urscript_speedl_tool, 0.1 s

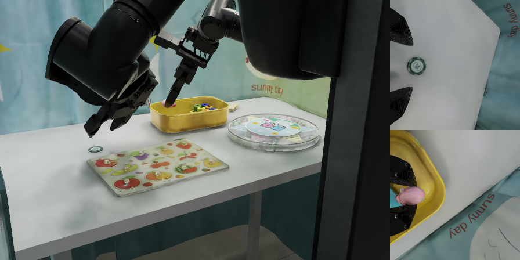R -87 391 1336, -44 84 33, 18 -28 94, 29. L -256 403 1087, -51 73 45, 67 0 74, 67. Camera 465, 0 34 94, 100 0 0

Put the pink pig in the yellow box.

speedl(in_tool([-0.031, -0.023, 0.058, 0.00, 0.00, 0.00]), a=5) # right
rq_move(214) # right
speedl(in_tool([0.000, 0.000, 0.000, 0.00, 0.00, 0.00]), a=5) # left
rq_move(69) # left
